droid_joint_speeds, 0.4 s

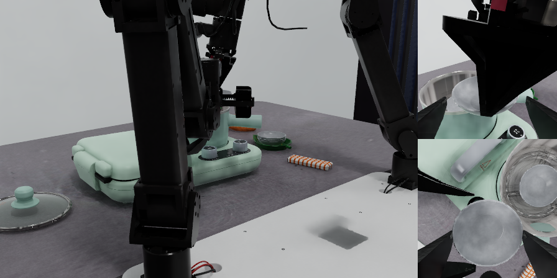R joints 46 113 119 -85 1 1, 286 -16 203, 13 13 -98, 70 -71 0, 78. L joints -50 82 23 58 -5 2, 270 5 188, 70 -72 -4, -72 -70 0, 87. Camera -440 593 361, 75 -61 -27, -63 -78 0

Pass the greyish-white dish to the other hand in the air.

[0.00, 0.00, 0.00, 0.00, 0.00, 0.00, 0.26, 0.01, 0.09, 0.10, -0.03, 0.02, 0.00, 0.00]
